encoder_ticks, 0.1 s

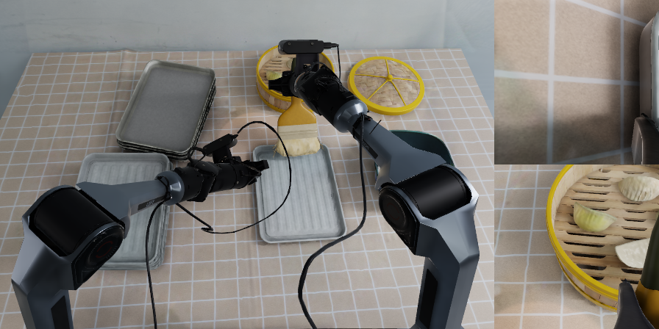R joints 23 122 -102 -28 31 38, 561 -129 145, 73 4 -68, 4 -100 -1, 29. L joints -36 117 -67 -93 7 41, 385 -28 17, 45 -51 -73, 4 -81 59, 6. Camera -3 -2 727, 50 -1 -86, -2 -100 0
2306,3430,892,1734,2405,2482,29,1639,3377,1291,994,2129,2520,6

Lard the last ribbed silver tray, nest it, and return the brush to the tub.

2310,3441,901,1712,2390,2502,0,1637,3376,1291,993,2131,2518,0
